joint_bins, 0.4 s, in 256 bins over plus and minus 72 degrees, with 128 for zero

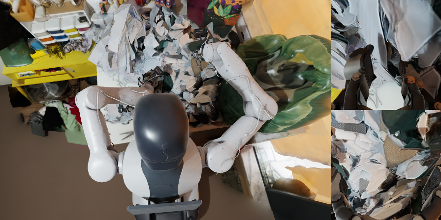R joints 30 -41 1 -88 1 33 76, 564 -249 364, 57 9 -81, 13 -99 -2, 121. L joints 150 79 -133 -99 -8 48 -10, 569 37 162, 86 -17 -48, -47 -63 -62, 36. Camera -16 -18 1176, 30 -2 -95, -7 -100 -1

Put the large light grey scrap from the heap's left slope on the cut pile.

128 128 128 128 128 128 128 255 130 129 128 132 128 126 128 0
